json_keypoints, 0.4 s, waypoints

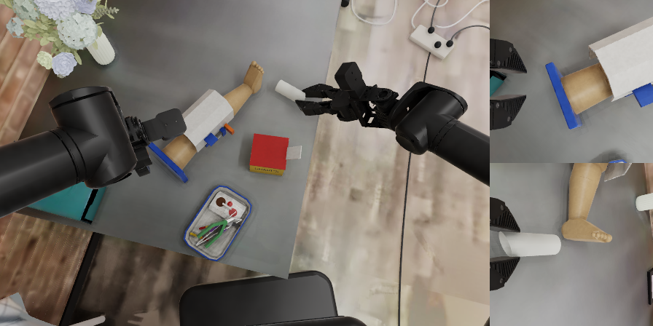R 616 -177 52, 47 57 -67, 77 -64 0, 33. L 459 252 144, 21 17 -96, -93 -26 -25, 29. Camera 190 35 901, 29 -3 -96, -11 -99 0
{"right": {"points": [559.0, -245.7, 132.5, 595.6, -160.0, 52.5, 636.2, -193.5, 52.5]}, "left": {"points": [434.5, 231.8, 259.9, 436.4, 245.8, 138.2, 482.2, 258.6, 150.3]}}

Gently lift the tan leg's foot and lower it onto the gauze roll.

{"right": {"points": [556.8, -236.0, 131.3, 604.2, -159.0, 51.8, 620.0, -171.3, 51.9]}, "left": {"points": [449.5, 218.9, 269.8, 453.0, 224.7, 147.4, 499.1, 239.7, 159.6]}}
